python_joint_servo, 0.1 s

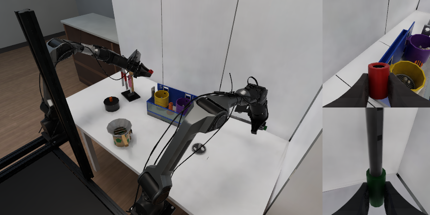R joints -14 127 -111 -10 52 -105, 525 -478 144, 38 -23 -89, 92 11 36, 20. L joints -4 107 -72 -87 41 112, 476 123 213, 56 -71 -44, -79 -62 0, 24. Camera -252 -534 764, 61 48 -63, 62 -78 0
right.servo_j([-0.253, 2.219, -1.946, -0.166, 0.909, -1.828])
right.gripper.move(0.020)
left.servo_j([-0.064, 1.868, -1.253, -1.513, 0.716, 1.947])
left.gripper.move(0.024)

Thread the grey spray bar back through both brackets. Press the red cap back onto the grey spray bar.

right.servo_j([-0.243, 2.206, -1.913, -0.173, 0.896, -1.811])
right.gripper.move(0.000)
left.gripper.move(0.000)
